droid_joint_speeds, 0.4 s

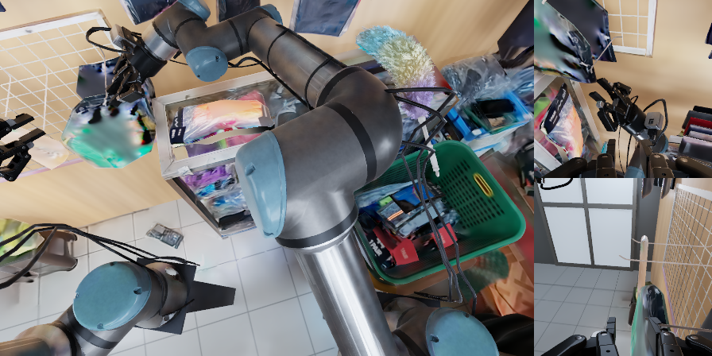R joints 127 -40 56 -115 -32 100, 447 474 205, -44 73 -52, 86 52 0, 37. L joints 147 -92 112 43 -200 -39, 265 500 333, 87 -38 -30, 35 5 94, 29. Camera 37 1 757, 38 9 -92, 14 -99 -4

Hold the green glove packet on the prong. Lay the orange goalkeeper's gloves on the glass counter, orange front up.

[0.00, 0.00, -0.01, 0.00, 0.00, 0.00, 0.58, 0.00, 0.00, 0.00, 0.00, 0.00, 0.00, 0.67]
